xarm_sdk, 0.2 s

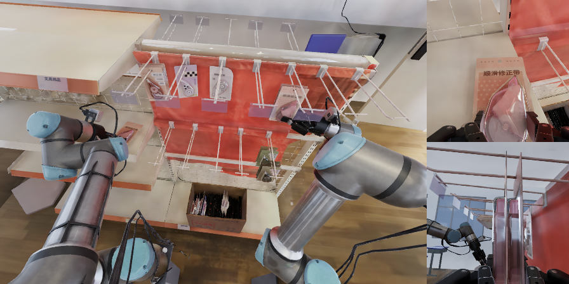R 503 -181 1002, 0 98 21, 100 -1 6, 33. L 418 509 858, 56 -15 -82, -25 -97 1, 57. Camera -66 57 1478, 64 4 -77, 10 -99 3
right.set_servo_cartesian([503.3, -180.8, 1002.1, 15.0, -77.4, -105.3])
right.set_gripper_position(321)
left.set_servo_cartesian([417.6, 509.0, 857.8, 179.6, -35.3, -14.3])
left.set_gripper_position(553)

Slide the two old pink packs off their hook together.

right.set_servo_cartesian([498.7, -180.8, 1002.9, 15.0, -77.4, -105.3])
right.set_gripper_position(193)
left.set_servo_cartesian([417.9, 508.8, 857.8, 179.6, -35.4, -14.3])
left.set_gripper_position(465)
